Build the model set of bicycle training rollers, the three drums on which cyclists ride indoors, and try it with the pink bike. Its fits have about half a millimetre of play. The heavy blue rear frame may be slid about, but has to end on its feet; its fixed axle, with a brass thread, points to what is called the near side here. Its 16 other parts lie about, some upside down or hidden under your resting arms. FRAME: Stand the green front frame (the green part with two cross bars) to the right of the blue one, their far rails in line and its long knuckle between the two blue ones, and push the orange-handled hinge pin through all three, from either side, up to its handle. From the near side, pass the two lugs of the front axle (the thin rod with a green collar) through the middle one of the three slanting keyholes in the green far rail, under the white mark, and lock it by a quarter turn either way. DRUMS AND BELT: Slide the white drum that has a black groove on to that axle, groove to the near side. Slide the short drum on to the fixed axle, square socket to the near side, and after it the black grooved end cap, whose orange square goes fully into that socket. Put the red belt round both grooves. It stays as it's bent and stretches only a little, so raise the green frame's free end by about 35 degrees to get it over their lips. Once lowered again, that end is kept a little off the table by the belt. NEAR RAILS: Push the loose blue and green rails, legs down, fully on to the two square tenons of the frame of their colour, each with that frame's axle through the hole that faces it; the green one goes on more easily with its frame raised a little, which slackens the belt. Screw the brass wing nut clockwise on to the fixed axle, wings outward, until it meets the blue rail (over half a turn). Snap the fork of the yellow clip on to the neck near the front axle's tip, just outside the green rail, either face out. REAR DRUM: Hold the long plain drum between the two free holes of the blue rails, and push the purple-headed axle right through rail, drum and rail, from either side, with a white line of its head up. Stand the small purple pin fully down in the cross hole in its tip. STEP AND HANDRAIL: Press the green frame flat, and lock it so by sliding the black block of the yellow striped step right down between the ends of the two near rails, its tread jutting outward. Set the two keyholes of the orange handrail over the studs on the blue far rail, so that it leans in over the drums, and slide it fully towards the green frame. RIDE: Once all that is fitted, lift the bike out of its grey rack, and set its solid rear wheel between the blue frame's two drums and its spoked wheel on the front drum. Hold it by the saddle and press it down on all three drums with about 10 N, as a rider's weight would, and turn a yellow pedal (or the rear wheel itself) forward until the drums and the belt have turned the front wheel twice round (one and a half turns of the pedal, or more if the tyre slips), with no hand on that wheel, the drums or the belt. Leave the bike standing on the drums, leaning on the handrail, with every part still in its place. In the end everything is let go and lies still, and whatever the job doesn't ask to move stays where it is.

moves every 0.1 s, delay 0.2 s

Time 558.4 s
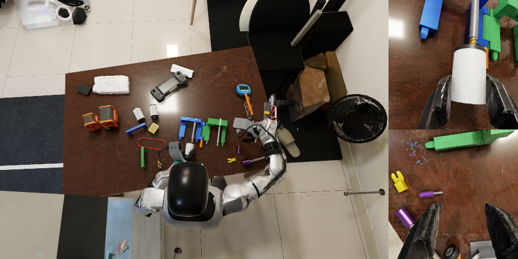C572 R554754324467594505529505596051e570702276 L489763309537559572590458488040e442744245

R522506493503485483500 L506503492498502499490
R522507492502485484500 L506504492497503499490
R523505493503484483500 L506504492497503499490
R524505493503484483500 L506504492498502499490
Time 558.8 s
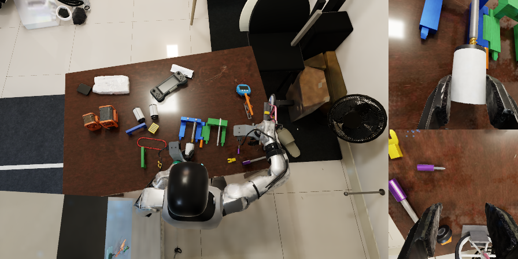C572 R561756321485599503511499599051e571699275 L489763309537559572590458488040e442744245

R524506492503484483500 L505504492498502499490
R524507491503485483500 L505504493498502499490
R524506491502485483500 L505504492497502499490
R524506491502485483500 L505504492497502499490
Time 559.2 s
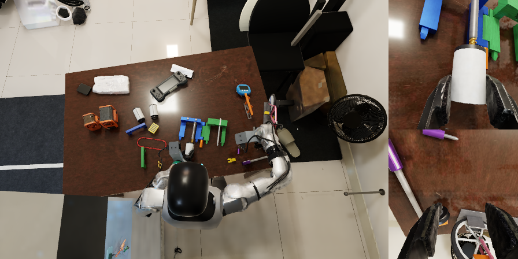C572 R569758318505600506489495599051e572697272 L489763309538559572590458488040e442744245

R523506492502486484500 L505504492497502499490
R520505493502488486500 L506504492498503499490
R517504495502490488500 L506504492498502499490
R512502497501493492500 L505503493498502499490
